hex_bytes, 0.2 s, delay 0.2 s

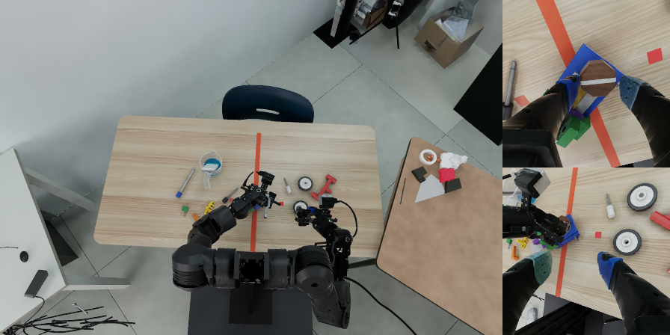R 181 1111 253, -39 67 63, 89 45 7, 44. L 37 1258 341, 12 96 25, 90 0 -43, 39. Camera 1324, -1 94 35, 100 1 0

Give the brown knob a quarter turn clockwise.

8008008008008008008518008008007FF8017F9FFF
